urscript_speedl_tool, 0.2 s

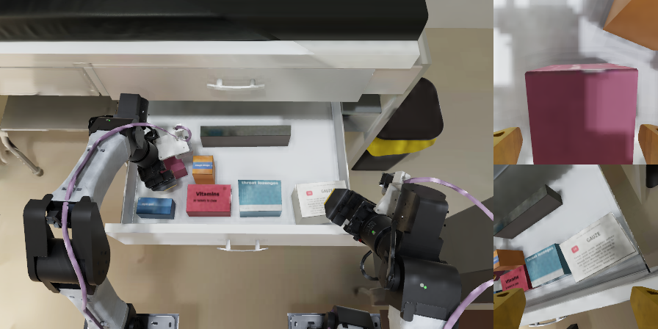R 202 671 176, -17 77 61, 84 44 -31, 74. L -198 861 332, 23 97 10, 39 0 -92, 79. Camera 920, 1 93 36, 100 -1 0

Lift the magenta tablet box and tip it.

speedl(in_tool([0.000, 0.000, 0.000, 0.00, 0.00, 0.00]), a=5) # right
rq_move(54) # right
speedl(in_tool([-0.001, 0.000, 0.001, 0.00, 0.00, -0.03]), a=5) # left
rq_move(50) # left
